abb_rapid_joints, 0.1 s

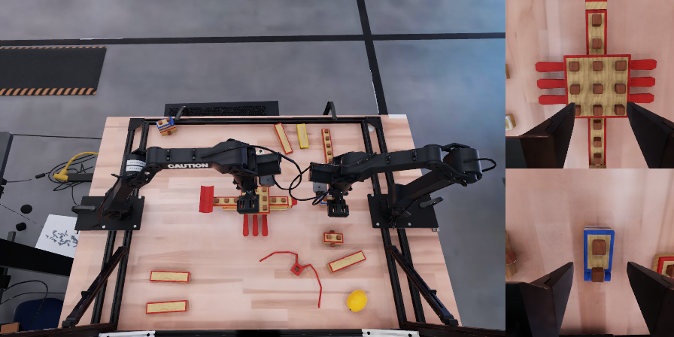R joints -10 80 45 -55 0 -7, 36 -257 60, 0 -1 -100, 100 -6 0, 49. L joints 4 122 116 -74 2 4, 23 15 152, 0 -18 -98, -100 1 0, 49. Camera -301 15 1024, 42 0 -91, -1 -100 0
T_ROB_R: MoveAbsJ [-9.7,80.5,45.3,-54.9,-0.1,-6.6], vmax, fine, tool0;
T_ROB_R: g_MoveTo 49.2;
T_ROB_L: MoveAbsJ [3.7,121.9,116.4,-74.4,1.6,3.8], vmax, fine, tool0;
T_ROB_L: g_MoveTo 49.1;

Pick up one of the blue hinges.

T_ROB_L: MoveAbsJ [3.6,121.6,115.9,-74.1,1.8,3.9], vmax, fine, tool0;
T_ROB_L: g_MoveTo 49.2;
